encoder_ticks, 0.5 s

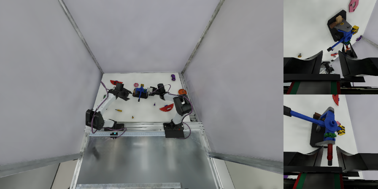R joints 21 100 48 21 -37 -54, 385 -68 97, 41 81 -41, 84 -17 51, 47. L joints -19 79 60 -41 8 -79, 295 141 155, 42 -30 -86, 73 -46 52, 56. Camera -146 2 970, 49 1 -87, -1 -100 -2
2290,3182,2589,2284,1627,1428,47,1831,2945,2728,1582,2136,1153,56

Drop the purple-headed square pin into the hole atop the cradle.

2226,3066,2539,2187,1572,1379,47,1831,2945,2728,1580,2136,1153,57
